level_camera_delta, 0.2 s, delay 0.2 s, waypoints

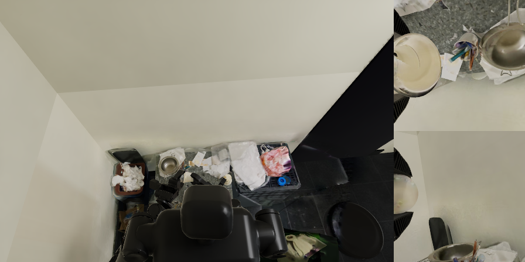R -22 1294 466, -78 -7 62, -16 98 -9, 48. L -72 1288 465, 38 64 67, 11 -75 65, 69. Camera 1495, 1 85 52, 100 -1 0

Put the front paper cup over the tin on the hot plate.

R499499499500500500493 L502500500500500500515
